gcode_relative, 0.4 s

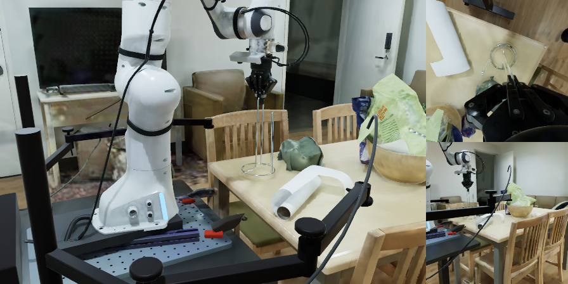R 492 245 284, 0 -1 -100, -27 96 -1, 5. Camera -256 -889 571, 42 85 -31, 90 -44 0

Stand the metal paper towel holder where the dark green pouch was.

G91 G1 X-0.6 Y-0.1 Z-10.9 A0.0 B0.0 C0.0 S0.0
